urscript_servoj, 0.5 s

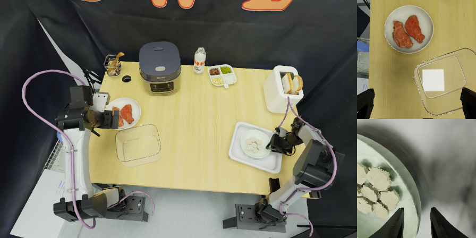R joints -23 107 68 -53 -17 -8, 308 -393 44, 7 28 -96, -25 -93 -29, 28. L joints 12 74 91 -78 5 12, 277 362 307, 50 1 -87, 0 -100 -2, 90. Camera -100 49 1009, 49 3 -87, 7 -100 0
servoj([-0.3970, 1.8634, 1.1783, -0.9279, -0.2898, -0.1408]) # right
rq_move(175) # right
servoj([0.2154, 1.2914, 1.5874, -1.3588, 0.0916, 0.2012]) # left
rq_move(0) # left

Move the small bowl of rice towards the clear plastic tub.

servoj([-0.3974, 1.8658, 1.1754, -0.9215, -0.2948, -0.1374]) # right
rq_move(255) # right
